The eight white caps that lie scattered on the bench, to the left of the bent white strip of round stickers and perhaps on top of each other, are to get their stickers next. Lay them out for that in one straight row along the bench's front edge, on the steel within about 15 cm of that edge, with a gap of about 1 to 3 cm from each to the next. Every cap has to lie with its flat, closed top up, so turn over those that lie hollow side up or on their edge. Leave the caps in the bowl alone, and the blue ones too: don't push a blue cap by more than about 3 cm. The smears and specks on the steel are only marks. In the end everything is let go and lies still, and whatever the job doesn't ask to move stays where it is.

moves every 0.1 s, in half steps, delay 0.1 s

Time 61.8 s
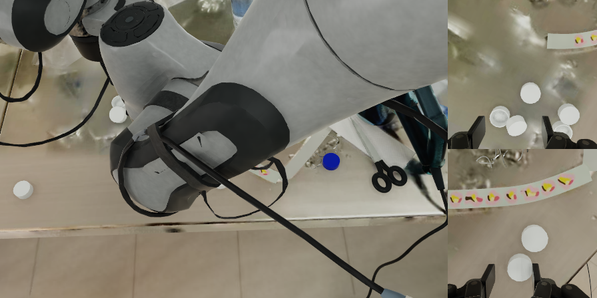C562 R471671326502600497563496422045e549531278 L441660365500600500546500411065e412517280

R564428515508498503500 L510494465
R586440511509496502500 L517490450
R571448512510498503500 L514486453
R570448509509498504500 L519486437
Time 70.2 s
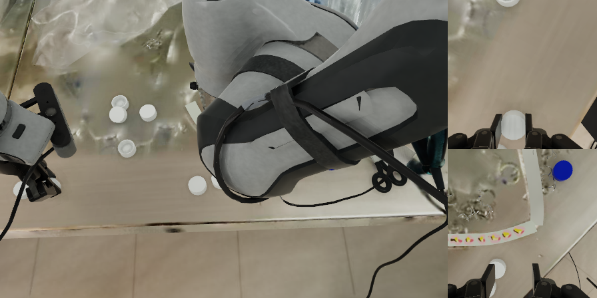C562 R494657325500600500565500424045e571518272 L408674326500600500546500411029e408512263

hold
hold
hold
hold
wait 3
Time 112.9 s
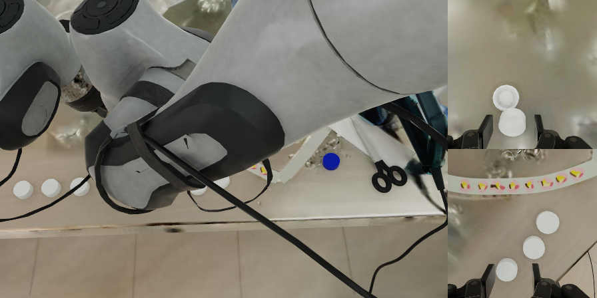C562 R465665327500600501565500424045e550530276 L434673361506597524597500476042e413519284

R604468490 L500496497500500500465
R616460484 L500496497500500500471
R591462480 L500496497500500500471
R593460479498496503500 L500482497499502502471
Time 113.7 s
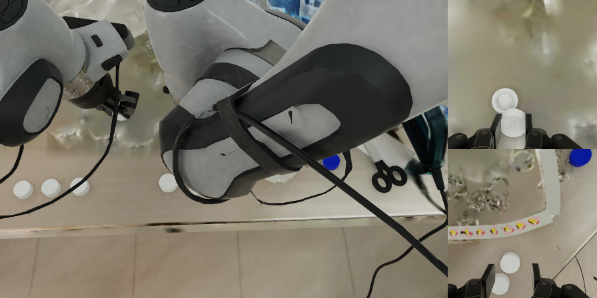C562 R488660327502600501564499423045e563521273 L435672362506597524597500475029e413519283

R535482486499496504500 L484444471484522528490
R519488487499496504500 L484446454481528536490
R515490489 L489450447480528540490
R514492491 L491458431479530539490
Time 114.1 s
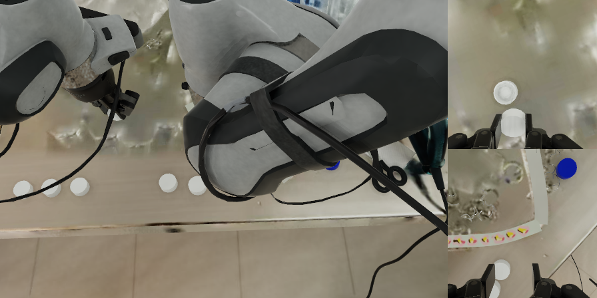C562 R492658327502600501564499423045e567519272 L434668359496599516593509463029e413516278

R514492491 L490466423474530538490
R514492491 L489472413472532534490
R514492491 L490474408470534530490
R514492491 L491474404466540522490
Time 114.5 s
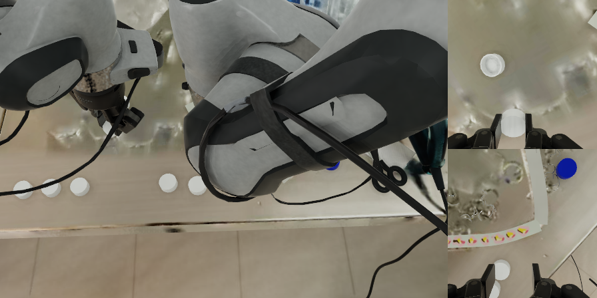C562 R492658327502600501564499423045e568519272 L434666348480598506584520449029e414515273

R514490491 L489472400464542516490
R510490493 L491472397462544504490
R505492494 L494474394464542496490
R501494496 L492476412473530493490
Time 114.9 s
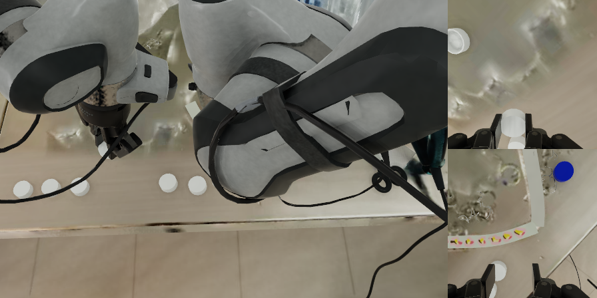C562 R494658326501600501565500424045e569518272 L434666337472596494570516430029e415514271

R498498496 L498490422479524485490
L504500431481520479490
L508506439484516478490
L502510457490512483490
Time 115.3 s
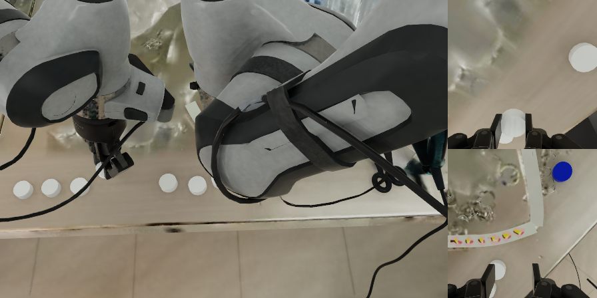C562 R494657326500600500565500424045e570518272 L434667329476596487561504421029e415514268

L496510472495508489490
L497506480498504493490
L498508486498504496490
L497510488
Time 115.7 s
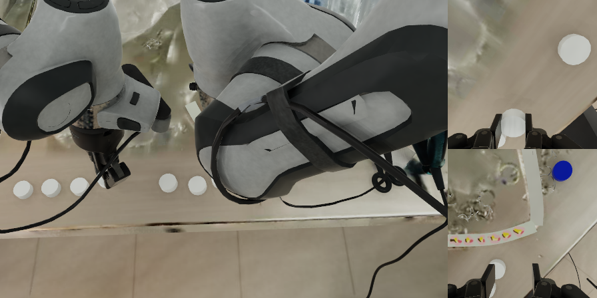C562 R494657325500600500565500424045e570518272 L434669326479597486559501419029e415514268

L495514489
L495518489
L493522490498502499490
L492522491
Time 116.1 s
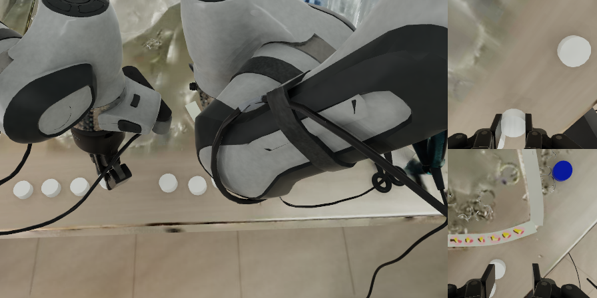C562 R494657325500600500565500424045e570518272 L434671326480597486559501419029e415514269

L492516491
L494510491
L494504491
L495500494
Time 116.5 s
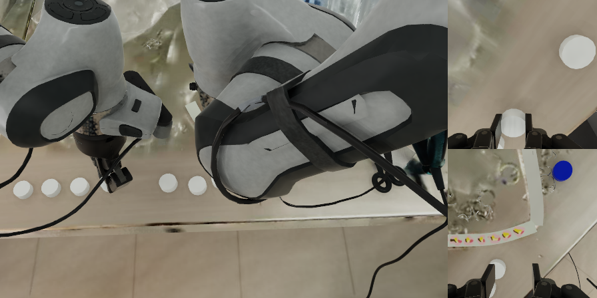C562 R494657325500600500565500424045e570518272 L434673326480597486559500419029e416515271

L495500494
L495500494
L495500494
L495500494
L495500494
L495500494
L495500494
L496500495
L498498496
L501498498
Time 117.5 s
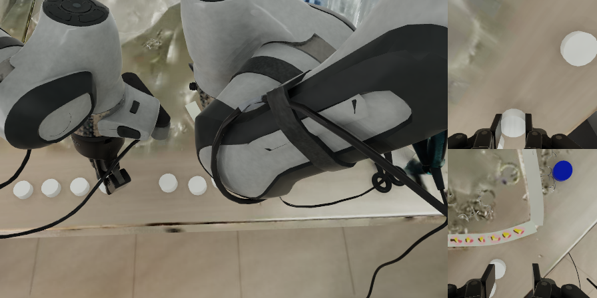C562 R494657325500600500565500424045e570518272 L433673326480597486559500419029e415515272

L502496497
L504496498
L503496500
L503496500
L501496498
L501496498
L501496498
L503496500
L503496500
L503496500
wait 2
L500496500501500498537
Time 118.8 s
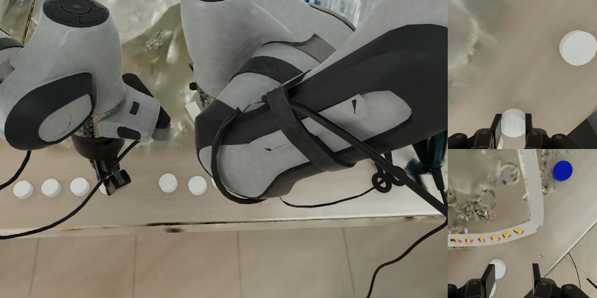C562 R494657325500600500565500424045e570518272 L433674325480597486559500419029e415515272

L500496500501500498537
L503478502500500500537
L508458503500500500528
L508432516504498495516
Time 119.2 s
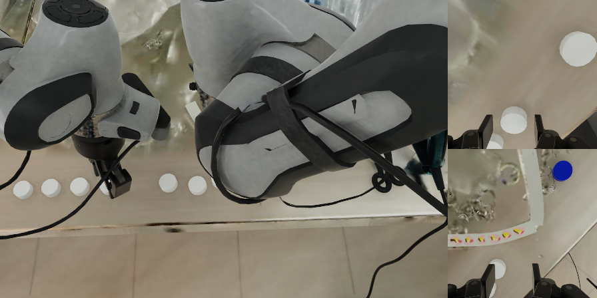C562 R494657325500600500565500424045e570518272 L433673326480597486559500419056e415514271

L505408526506494492500
L502416551507492488500
L498434570507494488500
L497458582505494486500
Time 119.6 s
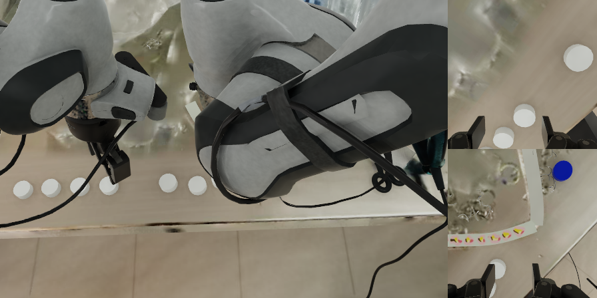C562 R494657325500600500565500424045e570518272 L434665332483598491560503420066e413513265

L498480588502492487500
L503494594501492486500
L507506599501492486500
L509520606501494486500
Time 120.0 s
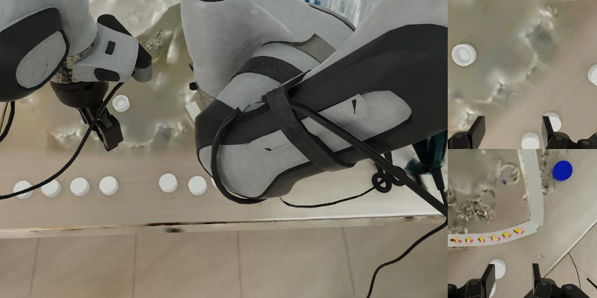C562 R494657325500600500565500424045e570518272 L432659344489599495563504423066e412513265

L511532607503494485500
L511538607503494485500
L509536579501496488500
L508540568498496489500
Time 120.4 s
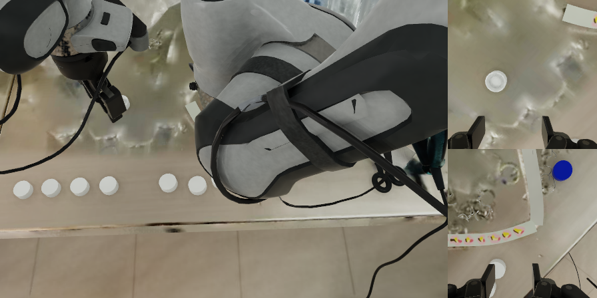C562 R494657325500600500565500424045e570518272 L432661358495600499566503425066e413515274

L506540559498496489500
L504540555499496487500
L503534547498496489500
L504536532498498493500
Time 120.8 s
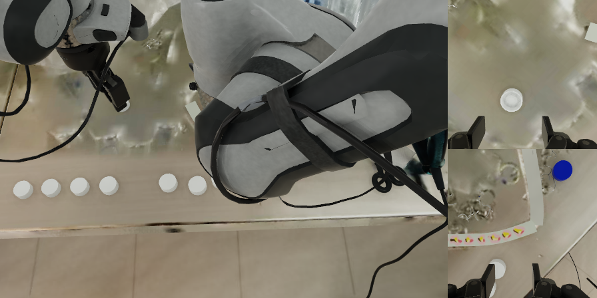C562 R494657325500600500565500424045e570518272 L432666365499600500567501426066e413518282

L506536522
L511528515
L511528513
L509526512
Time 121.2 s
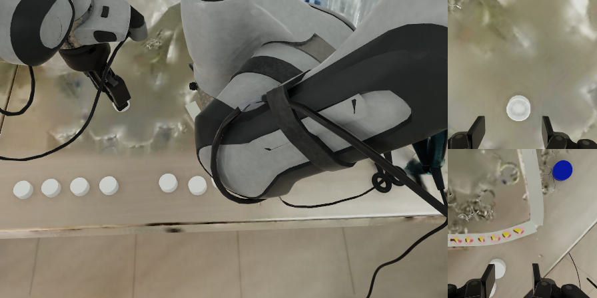C562 R494657325500600500565500424045e570518272 L431669367500600500568500427066e414520286

L509524512
L511526508
L514526505
L516526505498500499500
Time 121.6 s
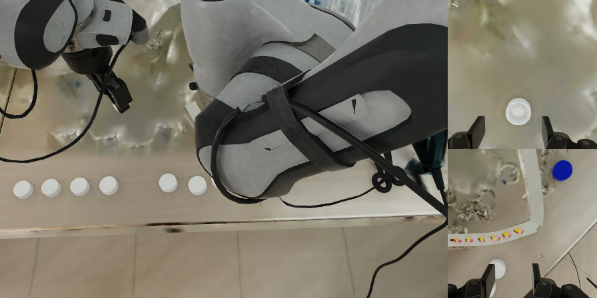C562 R494657325500600500565500424045e570518272 L432671367500600500568500427066e414521288

L516522505
L516518505
L514514505
L512512507
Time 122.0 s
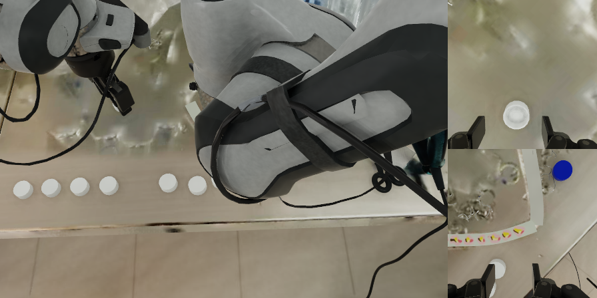C562 R494657325500600500565500424045e570518272 L432673367500600500568500426066e414522289

L510510507
L507508508
L505506506
L505506506
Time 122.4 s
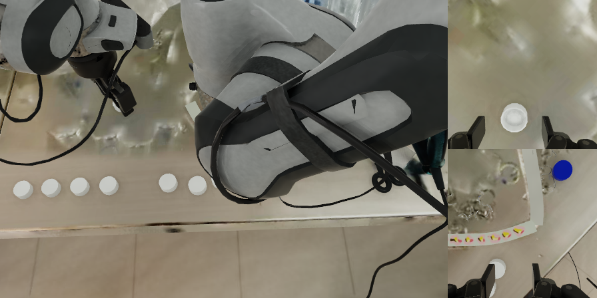C562 R493657325500600500565500424045e570518272 L433674367500600500567500426066e415522290

L506506505
L505506504
L505506504
L503504502
L503504502
L503504502
L503504502
L503504502
L503504502
